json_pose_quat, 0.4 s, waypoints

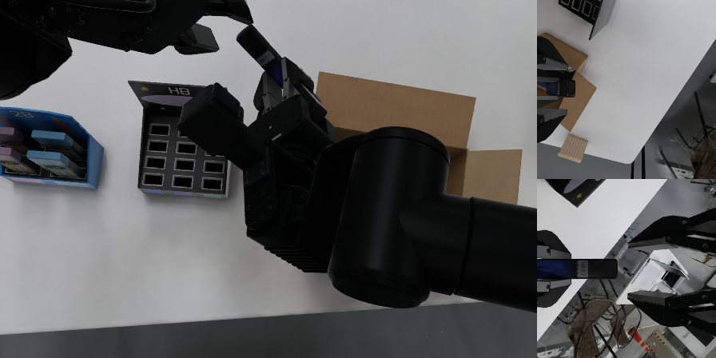R 578 9 246, 89 4 -45, 32 -75 58, 22. L 609 71 313, 23 -52 -82, 32 -76 57, 42. Camera 326 28 803, 24 -1 -97, 0 -100 0
{"right": {"position": [0.578, 0.009, 0.246], "rotation": [0.170, 0.793, 0.311, 0.496], "gripper": 0.022}, "left": {"position": [0.609, 0.071, 0.313], "rotation": [0.293, 0.935, 0.190, 0.065], "gripper": 0.042}}

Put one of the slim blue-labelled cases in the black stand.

{"right": {"position": [0.579, 0.010, 0.247], "rotation": [0.169, 0.792, 0.311, 0.497], "gripper": 0.009}, "left": {"position": [0.618, 0.060, 0.292], "rotation": [0.299, 0.932, 0.190, 0.069]}}
